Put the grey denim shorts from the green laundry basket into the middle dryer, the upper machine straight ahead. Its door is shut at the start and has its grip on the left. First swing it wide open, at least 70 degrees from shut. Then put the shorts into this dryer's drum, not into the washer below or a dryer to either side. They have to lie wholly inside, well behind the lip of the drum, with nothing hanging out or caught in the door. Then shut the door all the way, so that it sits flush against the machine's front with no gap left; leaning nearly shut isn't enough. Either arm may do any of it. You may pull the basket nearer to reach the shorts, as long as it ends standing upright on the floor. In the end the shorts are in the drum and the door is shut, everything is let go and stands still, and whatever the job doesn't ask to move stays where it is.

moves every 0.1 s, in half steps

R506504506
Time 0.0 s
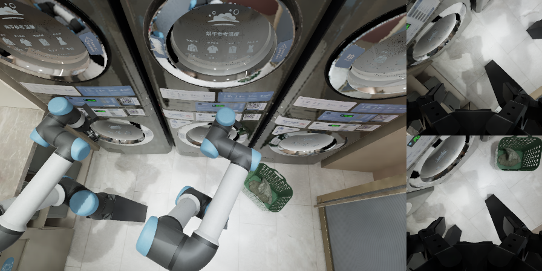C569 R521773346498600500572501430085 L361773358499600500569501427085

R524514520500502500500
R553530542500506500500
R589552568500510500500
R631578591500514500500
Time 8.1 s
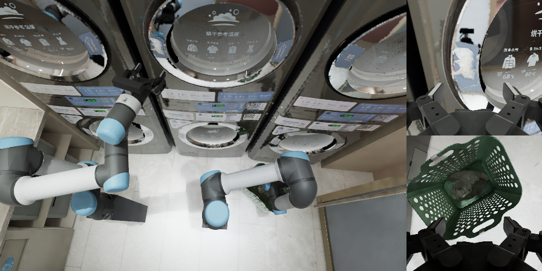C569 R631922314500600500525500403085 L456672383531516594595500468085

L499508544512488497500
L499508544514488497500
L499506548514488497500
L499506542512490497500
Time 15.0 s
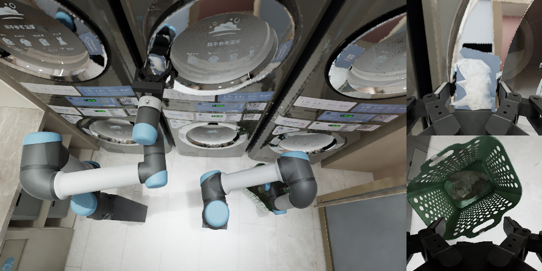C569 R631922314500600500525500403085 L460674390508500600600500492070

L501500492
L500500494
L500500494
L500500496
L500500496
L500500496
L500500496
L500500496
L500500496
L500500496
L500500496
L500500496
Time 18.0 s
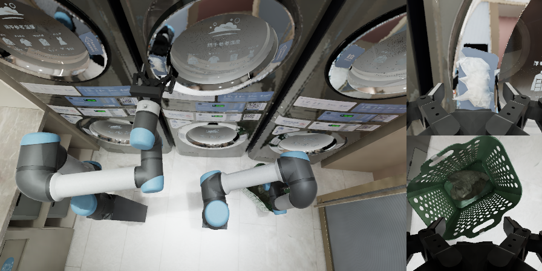C569 R631922314500600500525500403085 L459674386510500600600500490085

L484504475500534500500
L479508483500540500500
L475512494500544500500
L478512500500536498500
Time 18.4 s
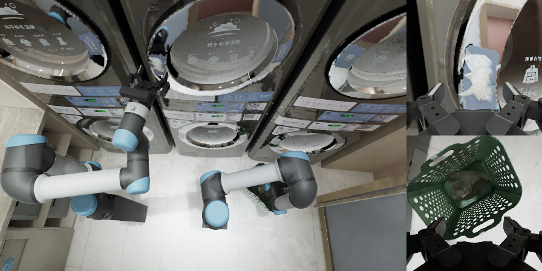C569 R631922314500600500525500403085 L457674383525500597597501475085

L474514506500542498500
L473516510500546500500
L479514510500538500500
L479516514500542500500
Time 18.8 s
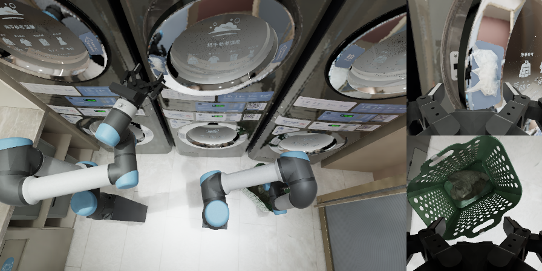C569 R631922314500600500525500403085 L454676384544500590590500456085

L479518518500546500500
L481520521500552500500
L484522525500556500500
L492522525500560500500
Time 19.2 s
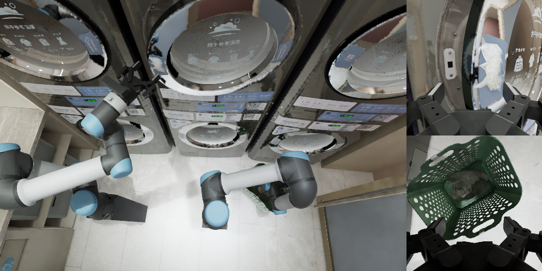C569 R631922314500600500525500403085 L452678387561500579579500439085

L496522524498560500500
L508520524498562500500
L516518525498562500500
L526512520500546500500
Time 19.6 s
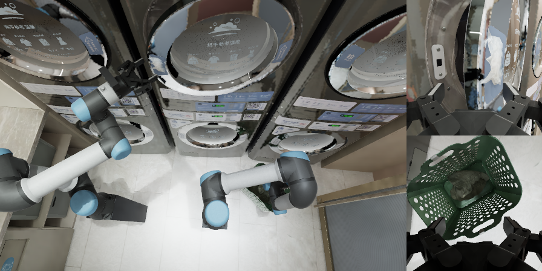C569 R631922314500600500525500403085 L453681390579500561561500421085

L533506518500532500500
L539504515500518500500
L537502513500508500500
L534500500
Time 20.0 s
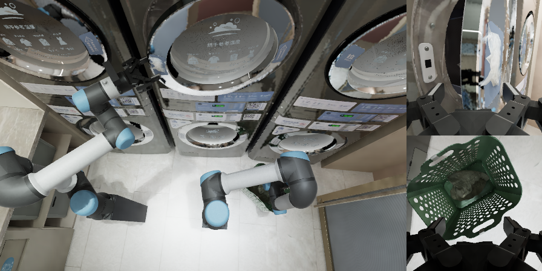C569 R631922314500600500525500403085 L457681391585500552552500415085

L529500486
L528500474
L526500466
L525500462
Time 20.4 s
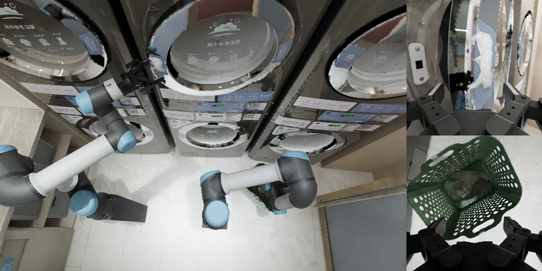C569 R631922314500600500525500403085 L460681389585500552552500415085

L523500458
L519500464
L515500463
L513502461
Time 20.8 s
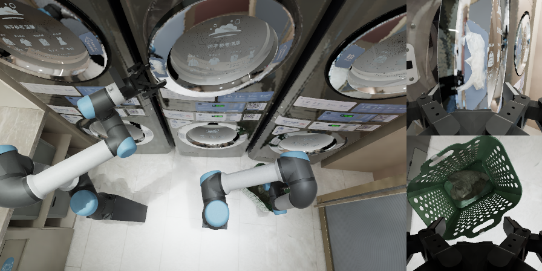C569 R631922314500600500525500403085 L462681384585500552552500415085

L511502457
L511502455
L509502453
L509502453
